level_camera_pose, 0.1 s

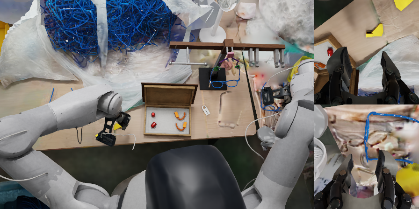R 548 1066 387, -1 100 -7, 4 7 100, 44. L -153 1058 301, 8 100 -4, -91 9 40, 57. Camera 1144, 0 94 34, 100 0 0
R637766347499600493504507600044 L462765325508600496409509540057

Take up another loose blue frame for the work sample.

R638767346500600492504508600045 L460765325507600496409508541058
